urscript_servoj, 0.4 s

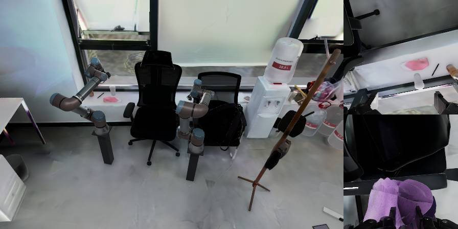R joints 84 -105 119 -106 -90 -102, 393 -409 399, 4 0 -100, -99 -10 -4, 33. L joints 72 -126 113 -103 -80 -15, 377 566 588, 48 2 -88, -1 100 2, 87. Camera -1464 -446 1932, 73 11 -68, 19 -98 5
servoj([1.4597, -1.8328, 2.0769, -1.8512, -1.5753, -1.7728]) # right
rq_move(160) # right
servoj([1.2647, -2.2044, 1.9685, -1.8034, -1.4035, -0.2680]) # left
rq_move(1) # left

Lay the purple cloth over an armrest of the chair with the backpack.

servoj([1.3773, -1.8186, 2.0636, -1.8125, -1.5788, -1.9262]) # right
rq_move(255) # right
